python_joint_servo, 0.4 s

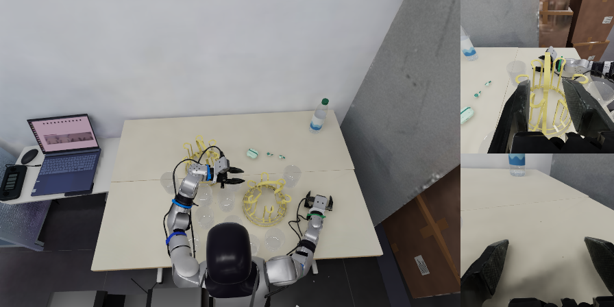R joints -17 -26 -26 35 14 -4 8, 344 -412 19, 89 -40 -22, -38 -92 10, 82. L joints -78 28 -21 20 -33 43 -68, 338 -52 261, -1 -97 -26, -100 1 0, 33. Camera -129 -6 1128, 55 -1 -83, -6 -100 -3
right.servo_j([-0.290, -0.460, -0.454, 0.611, 0.241, -0.064, 0.137])
right.gripper.move(0.082)
left.servo_j([-1.356, 0.496, -0.373, 0.341, -0.582, 0.753, -1.192])
left.gripper.move(0.033)

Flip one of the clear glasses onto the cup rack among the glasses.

left.servo_j([-1.448, 0.395, -0.414, 0.468, -0.562, 0.717, -1.219])
left.gripper.move(0.032)
